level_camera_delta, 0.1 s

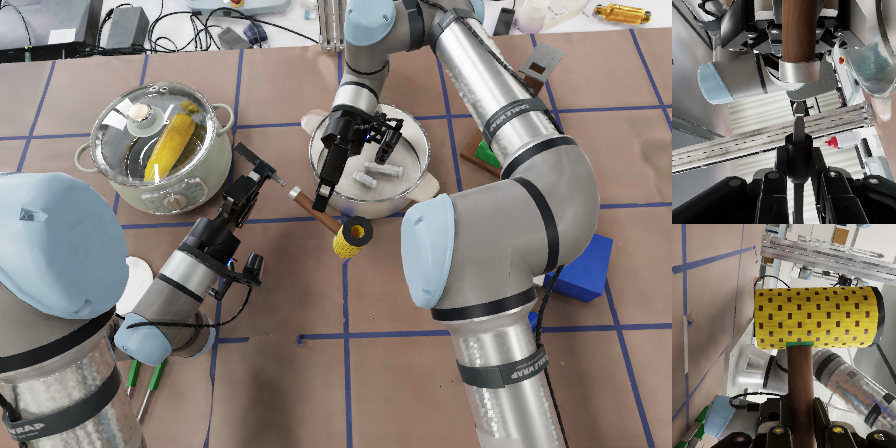R -56 622 314, -31 6 -95, 21 -97 -13, 17. L -149 596 364, 48 -1 88, -21 97 13, 18. Camera 800, -4 91 41, 100 5 0

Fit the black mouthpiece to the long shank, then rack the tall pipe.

R500500500500500500483 L503500499501500500482
